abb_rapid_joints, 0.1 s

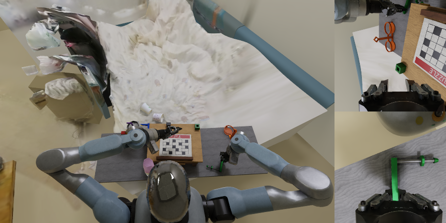R joints -66 -24 16 123 -14 33 -45, 298 -359 94, 3 9 -100, 38 92 10, 12. L joints -61 -39 77 -127 -8 6 27, 418 -79 331, 40 -75 -54, -8 55 -83, 37. Camera -92 0 1296, 56 -2 -83, -5 -100 -2
T_ROB_R: MoveAbsJ [-65.5,-23.5,15.9,122.5,-13.5,33.3,-44.9], vmax, fine, tool0;
T_ROB_R: g_MoveTo 12.0;
T_ROB_L: MoveAbsJ [-60.5,-39.4,77.3,-127.0,-7.9,6.2,26.6], vmax, fine, tool0;
T_ROB_L: g_MoveTo 36.6;

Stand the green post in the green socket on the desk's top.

T_ROB_R: MoveAbsJ [-61.0,-27.5,14.7,123.1,-9.6,35.6,-45.0], vmax, fine, tool0;
T_ROB_R: g_MoveTo 0.0;
T_ROB_L: g_MoveTo 36.2;
